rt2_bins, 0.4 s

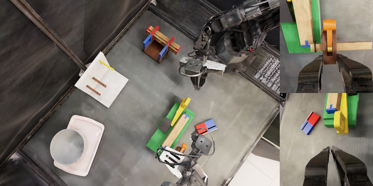R 18 -217 93, -49 54 -68, 87 25 -43, 0. L -78 52 94, 1 -3 -100, -100 -6 0, 24. Camera 97 35 766, 12 -14 -98, -77 -64 0

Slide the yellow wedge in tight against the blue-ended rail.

0 128 139 117 135 135 130 255 127 128 128 128 128 128 255
